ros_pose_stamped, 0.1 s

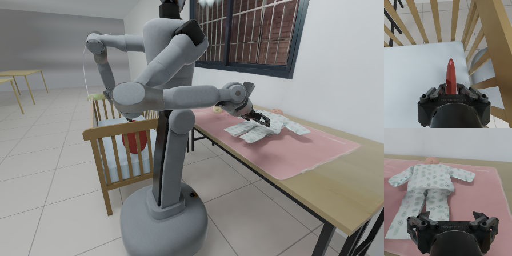R 301 -341 149, 79 21 -58, 24 -97 -3, 102. L -173 472 -64, 40 -4 -92, -8 -100 1, 26. Camera -343 -915 451, 41 83 -38, 90 -44 0
right_pose: {position: {x: 0.3014, y: -0.3414, z: 0.1491}, orientation: {x: -0.883, y: -0.102, z: -0.453, w: 0.067}}
right_gripper: {position: 0.1018}
left_pose: {position: {x: -0.1729, y: 0.4720, z: -0.0643}, orientation: {x: 0.979, y: -0.036, z: 0.202, w: 0.011}}
left_gripper: {position: 0.0264}

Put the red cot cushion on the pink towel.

left_pose: {position: {x: -0.1619, y: 0.4872, z: -0.0265}, orientation: {x: 0.978, y: -0.053, z: 0.201, w: 0.010}}
left_gripper: {position: 0.0000}
